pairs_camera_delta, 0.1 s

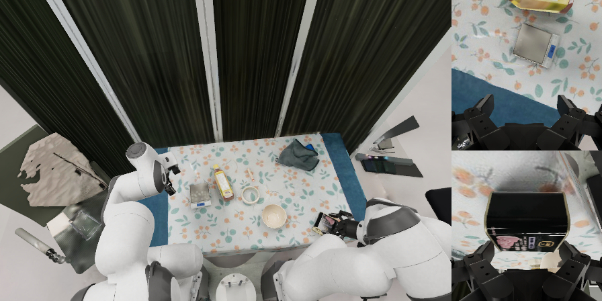R 468 337 1158, -59 2 81, -55 73 -42, 85. L -246 145 1103, 13 45 88, 47 76 -45, 85. Camera 1233, -2 -53 -85

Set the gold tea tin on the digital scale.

R: position x=-4 y=+1 z=+5 rotation rx=-1.0 ry=+0.0 rz=+0.5 | L: position x=+0 y=+0 z=+0
